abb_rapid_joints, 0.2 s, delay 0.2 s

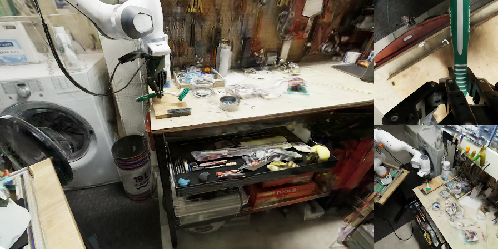R joints 1 13 8 -115 -3 129 70, 593 82 57, 2 -1 -100, 87 49 1, 18. Camera 219 -509 356, 55 63 -55, 74 -67 -2
MoveAbsJ [0.8,12.6,7.6,-115.0,-2.8,129.3,70.1], vmax, fine, tool0;
g_MoveTo 18.4;

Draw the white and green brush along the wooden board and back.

MoveAbsJ [2.3,17.2,7.8,-108.8,-2.9,126.4,72.2], vmax, fine, tool0;
g_MoveTo 0.0;
